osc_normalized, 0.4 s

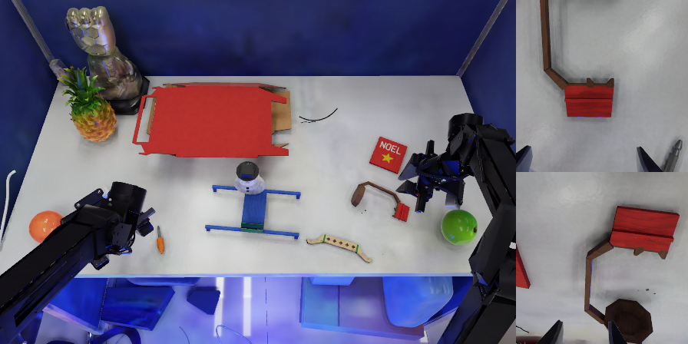R 421 -362 75, 25 32 -91, -92 38 -12, 27. L 337 269 61, 34 27 -90, 61 -79 0, 65. Camera 4 -4 846, 52 -4 -85, -7 -100 0

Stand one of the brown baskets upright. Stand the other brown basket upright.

[0.050, -0.041, -0.036, 0.112, 0.107, -0.085, 0.39, 0.000, 0.002, 0.001, 0.003, 0.000, 0.001, -0.43]
